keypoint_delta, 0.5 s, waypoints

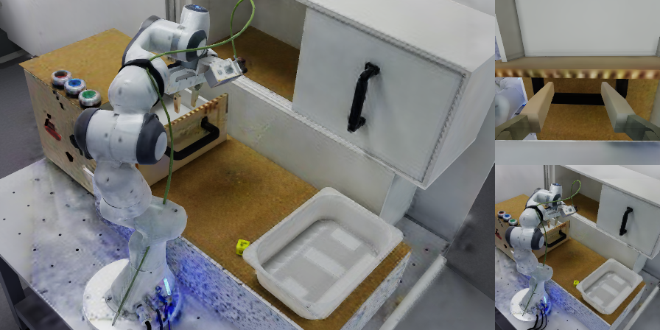R -138 1017 1447, -11 99 -5, 69 11 72, 62. Camera 1266, 4 65 75, 100 -6 0

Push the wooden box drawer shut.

R523564466501502498506499506
